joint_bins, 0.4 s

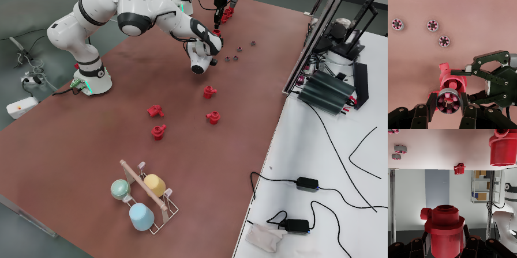R joints 2 53 38 -103 96 124 20, 458 71 174, -12 99 1, -99 -12 -4, 49. L joints -42 18 -5 -104 2 122 -53, 455 81 237, 2 0 -100, 12 -99 0, 35. Camera 853 -1126 859, -22 56 -80, 89 44 6

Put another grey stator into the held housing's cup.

128 128 128 128 128 128 128 31 128 128 128 127 128 129 128 0
